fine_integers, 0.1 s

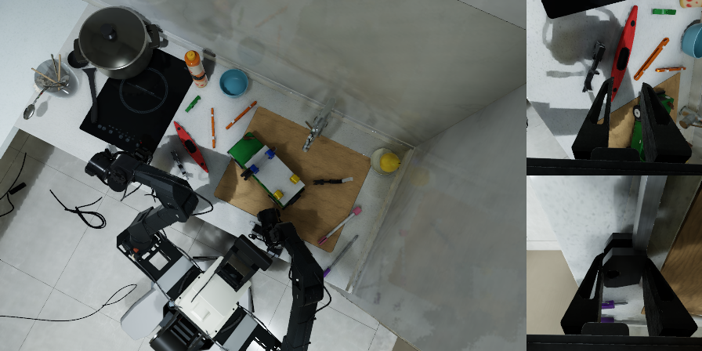R 273 -65 19, 5 -21 -98, 97 23 1, 30. L 184 465 212, 52 24 -82, 84 -1 54, 22. Camera 237 8 1458, 12 10 -99, 65 -76 1
27300,-6533,1858,18432,23195,-1927,3040,18409,46510,21184,19131,20370,8209,2248

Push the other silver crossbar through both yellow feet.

27289,-6491,4076,18639,23181,-1990,0,18381,46710,20826,20723,19116,7734,6436
